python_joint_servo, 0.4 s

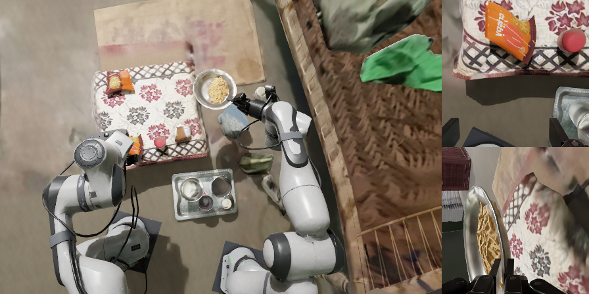R joints 2 24 12 -105 72 133 -21, 676 28 367, 23 81 -53, -19 -50 -84, 9. L joints 31 -50 -15 -157 -12 107 -5, 287 344 401, 0 0 -100, 48 -88 0, 88. Camera 289 115 1386, 17 -10 -98, 28 -95 15
right.servo_j([0.028, 0.410, 0.217, -1.827, 1.262, 2.319, -0.372])
right.gripper.move(0.009)
left.servo_j([0.536, -0.870, -0.262, -2.741, -0.205, 1.873, -0.085])
left.gripper.move(0.088)

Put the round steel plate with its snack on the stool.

right.servo_j([0.110, 0.566, 0.251, -1.690, 1.255, 2.384, -0.413])
right.gripper.move(0.000)
